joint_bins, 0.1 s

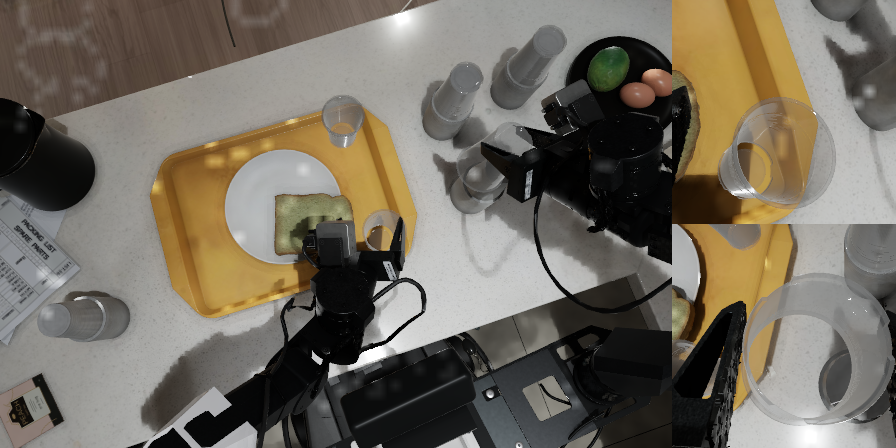R joints 24 67 -66 21 -12 16, 341 -246 272, 75 18 -64, 6 -98 -20, 51. L joints -61 108 -62 -32 27 -20, 329 -61 170, 68 -56 -46, -41 -82 39, 85. Camera 239 30 865, 16 -7 -99, -40 -92 0

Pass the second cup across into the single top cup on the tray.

130 132 125 126 133 142 123 129 124 129 128 128 115 218
